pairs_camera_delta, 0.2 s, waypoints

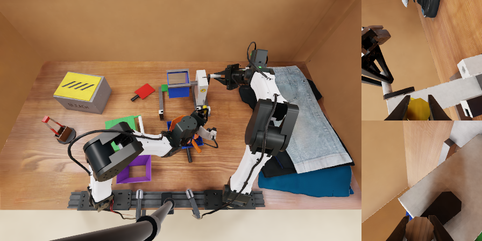R 163 -201 807, -71 -22 67, 7 92 37, 18. L 107 -37 779, 58 -59 56, -27 51 82, 16. Camera 805, 0 -46 -89

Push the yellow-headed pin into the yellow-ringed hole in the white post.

R: position x=+0 y=+0 z=+0 grip=-4 | L: position x=+4 y=-14 z=-6 rotation rx=+1.0 ry=+1.1 rz=+1.2 grip=-16
